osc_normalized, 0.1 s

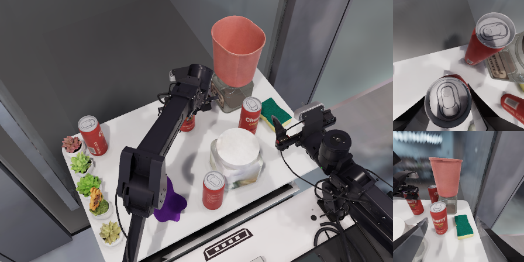R 244 -304 186, 99 -7 -14, -6 -100 6, 87. L 449 -90 112, 53 -10 -84, -22 -97 -2, 57. Camera -153 191 1035, 47 -25 -85, -47 -88 0

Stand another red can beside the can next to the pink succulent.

[0.000, 0.000, 0.000, 0.000, 0.000, 0.000, -0.99, 0.012, 0.039, 0.075, -0.015, -0.017, 0.059, 0.64]
